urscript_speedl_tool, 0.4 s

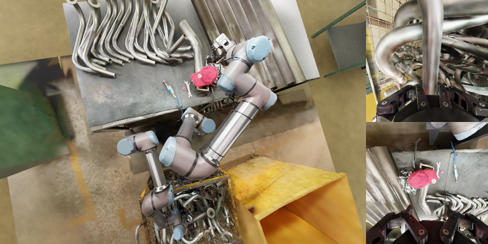R 257 576 410, -9 87 48, -98 1 -21, 87. L 210 1195 -963, 50 78 -37, -35 58 74, 39. Camera 992, 11 99 8, 99 -11 0

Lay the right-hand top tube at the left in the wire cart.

speedl(in_tool([0.000, 0.000, 0.000, 0.00, 0.00, 0.00]), a=5) # right
rq_move(0) # right
speedl(in_tool([-0.001, 0.003, 0.006, 0.00, 0.00, 0.00]), a=5) # left
rq_move(255) # left
